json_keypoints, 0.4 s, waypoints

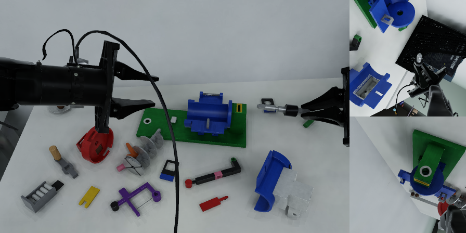R 384 -219 136, 41 70 -58, -90 19 -40, 11. L 363 82 225, 36 -82 -44, 51 -22 83, 36. Camera -12 20 547, 69 4 -72, 0 -100 -5
{"right": {"points": [334.7, -303.3, 205.9, 397.6, -221.9, 142.2, 370.2, -216.0, 130.1]}, "left": {"points": [319.1, 180.6, 278.3, 376.7, 75.9, 248.4, 348.6, 88.4, 202.1]}}

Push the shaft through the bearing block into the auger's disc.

{"right": {"points": [376.2, -315.1, 142.7, 439.0, -237.5, 75.4, 421.7, -234.4, 65.8]}, "left": {"points": [319.3, 180.6, 278.2, 377.1, 75.8, 248.6, 348.6, 88.4, 201.7]}}
